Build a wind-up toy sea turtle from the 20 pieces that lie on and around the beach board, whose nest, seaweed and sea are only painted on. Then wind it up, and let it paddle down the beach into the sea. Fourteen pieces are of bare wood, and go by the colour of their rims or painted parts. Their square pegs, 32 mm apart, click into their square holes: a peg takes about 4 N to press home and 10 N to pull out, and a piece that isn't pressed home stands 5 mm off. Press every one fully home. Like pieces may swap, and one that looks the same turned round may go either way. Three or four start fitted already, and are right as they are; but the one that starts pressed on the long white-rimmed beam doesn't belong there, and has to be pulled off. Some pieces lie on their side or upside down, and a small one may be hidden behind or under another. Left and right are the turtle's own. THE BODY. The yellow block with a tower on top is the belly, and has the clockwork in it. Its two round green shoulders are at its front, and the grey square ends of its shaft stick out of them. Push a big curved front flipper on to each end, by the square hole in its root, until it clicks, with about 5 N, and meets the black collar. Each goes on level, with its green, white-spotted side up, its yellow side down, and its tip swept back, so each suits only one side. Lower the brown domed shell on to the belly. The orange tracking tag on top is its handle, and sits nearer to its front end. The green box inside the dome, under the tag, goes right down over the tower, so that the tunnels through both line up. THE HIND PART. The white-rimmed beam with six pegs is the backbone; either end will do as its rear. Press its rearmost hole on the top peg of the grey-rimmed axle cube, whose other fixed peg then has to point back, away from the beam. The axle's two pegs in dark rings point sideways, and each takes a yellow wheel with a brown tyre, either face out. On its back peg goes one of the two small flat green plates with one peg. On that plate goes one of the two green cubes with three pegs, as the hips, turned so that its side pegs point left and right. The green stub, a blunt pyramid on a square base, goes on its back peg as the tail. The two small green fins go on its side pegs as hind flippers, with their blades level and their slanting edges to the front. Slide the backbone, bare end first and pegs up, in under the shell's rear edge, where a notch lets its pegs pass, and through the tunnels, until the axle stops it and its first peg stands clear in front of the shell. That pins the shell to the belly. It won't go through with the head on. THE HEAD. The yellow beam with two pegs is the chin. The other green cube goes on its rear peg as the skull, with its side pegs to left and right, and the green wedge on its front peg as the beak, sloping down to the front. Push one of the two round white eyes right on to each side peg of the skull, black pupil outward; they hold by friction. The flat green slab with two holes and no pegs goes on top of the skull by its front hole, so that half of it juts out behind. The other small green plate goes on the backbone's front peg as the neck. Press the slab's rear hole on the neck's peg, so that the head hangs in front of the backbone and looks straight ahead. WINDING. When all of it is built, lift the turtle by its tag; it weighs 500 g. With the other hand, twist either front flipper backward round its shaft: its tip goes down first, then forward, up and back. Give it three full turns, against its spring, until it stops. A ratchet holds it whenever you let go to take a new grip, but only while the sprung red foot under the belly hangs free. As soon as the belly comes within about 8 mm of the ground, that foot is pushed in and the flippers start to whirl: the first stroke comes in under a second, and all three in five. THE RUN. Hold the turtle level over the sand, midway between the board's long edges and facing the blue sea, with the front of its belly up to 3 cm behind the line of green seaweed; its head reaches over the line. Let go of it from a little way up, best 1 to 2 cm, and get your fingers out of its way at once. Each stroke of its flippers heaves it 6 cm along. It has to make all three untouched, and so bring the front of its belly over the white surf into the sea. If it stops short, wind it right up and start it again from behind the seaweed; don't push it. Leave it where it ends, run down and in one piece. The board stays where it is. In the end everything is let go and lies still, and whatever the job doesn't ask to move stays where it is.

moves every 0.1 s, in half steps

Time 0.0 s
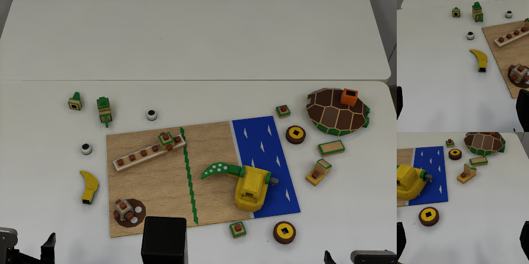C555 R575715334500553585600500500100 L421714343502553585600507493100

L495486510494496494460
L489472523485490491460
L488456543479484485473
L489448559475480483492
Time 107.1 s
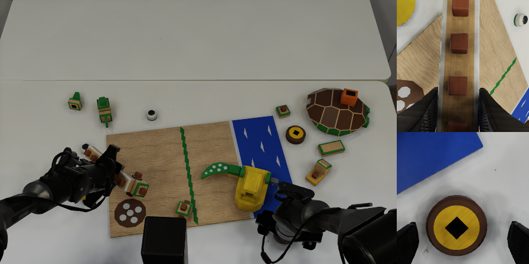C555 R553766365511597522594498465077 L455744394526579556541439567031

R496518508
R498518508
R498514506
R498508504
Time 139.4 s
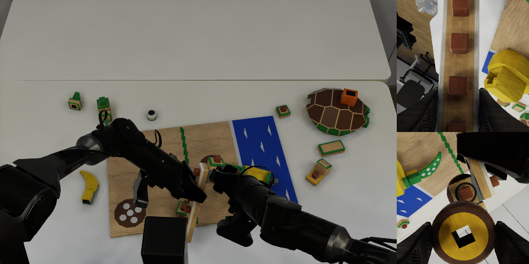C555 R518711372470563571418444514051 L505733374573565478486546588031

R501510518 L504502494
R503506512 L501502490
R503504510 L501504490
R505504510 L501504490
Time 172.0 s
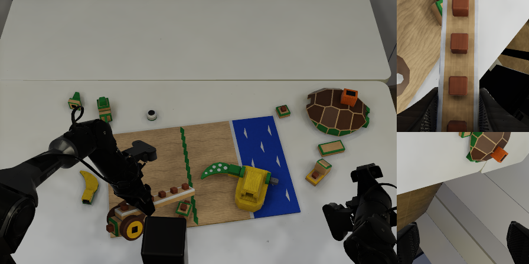C555 R592716371536554576462434565075 L474741369540588474559454434031

L486508501524544495490
L486508501522546497490
L488508503522546497490
L488508503522546495490
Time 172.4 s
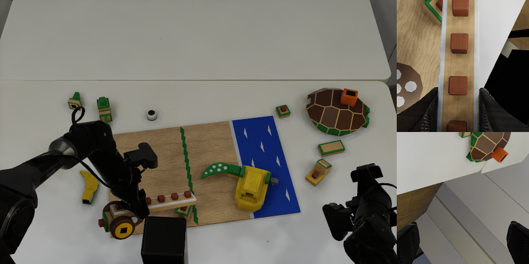C555 R592716371536554576462434565075 L472742369536590475539461416031

L488508503520546495490
L488508503520546495490
L486508503520546497490
L486508503518546497490
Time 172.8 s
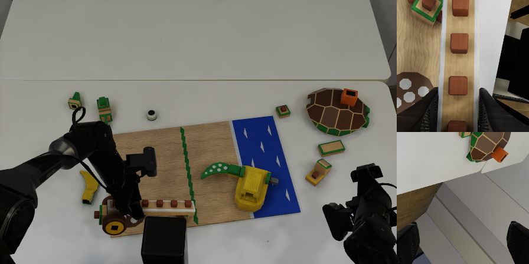C555 R592716371536554576462434565075 L470743369532591476514470406031

L486508503518546497490
L486508503518546495490
L490514501516548497490
L492520500514548497490
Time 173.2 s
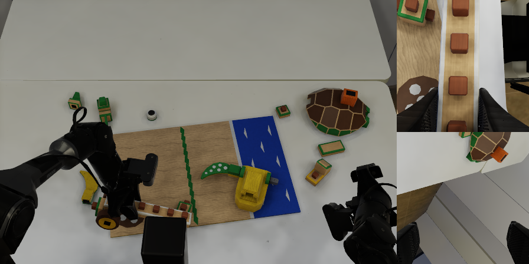C555 R592716371536554576462434565075 L468744370529593477487480403031

L502522504514548497490
L511524509516546497490
L519524509516546497490
L523524513516546495490
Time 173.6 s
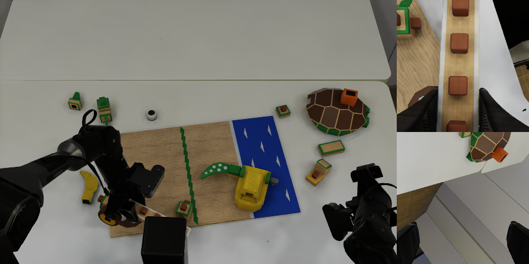C555 R592716371536554576462434565075 L470747369524594477461488409031

L523524513516548495490
L523526511516548495490
L525528509516548497490
L525528509516546497490
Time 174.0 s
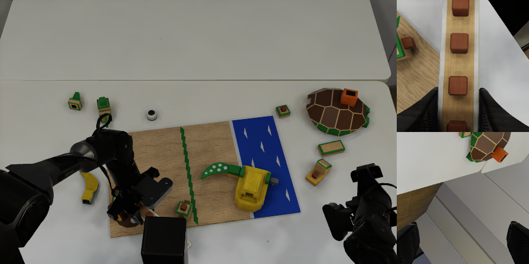C555 R592716371536554576462434565075 L473751370520595478437496423031

L518534505510536497490
L510538501506526498490
L506534500502516500490
L504534498500508500490
